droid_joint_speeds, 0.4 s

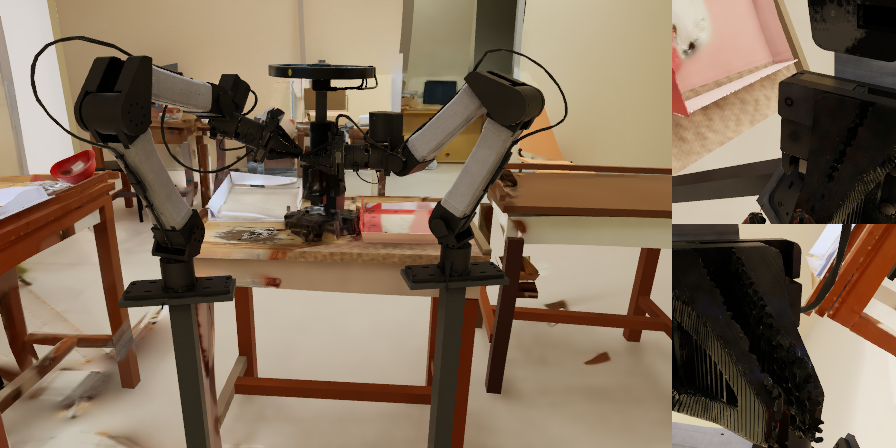R joints 41 65 21 43 -39 62, 180 17 223, 17 98 -1, 46 -9 -88, 1. L joints -27 62 50 -27 50 -27, 198 34 233, 8 -90 -42, -46 -41 79, 11. Camera -873 83 413, 94 -12 -31, -13 -99 0

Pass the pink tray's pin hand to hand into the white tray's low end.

[0.00, 0.00, 0.01, -0.02, -0.01, 0.00, 1.00, 0.00, 0.00, 0.00, 0.00, 0.00, 0.00, 0.96]
